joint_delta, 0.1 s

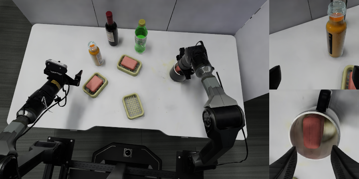R joints 13 113 -86 -5 58 90, 422 -237 122, 21 -3 -98, -95 -24 -20, 46. L joints -2 73 -30 50 -8 -33, 348 276 175, 82 -12 -57, -26 -95 -17, 98. Camera 41 -29 921, 30 1 -95, 8 -100 1

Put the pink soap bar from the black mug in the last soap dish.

R495496502490495498499 L500500500500500500501
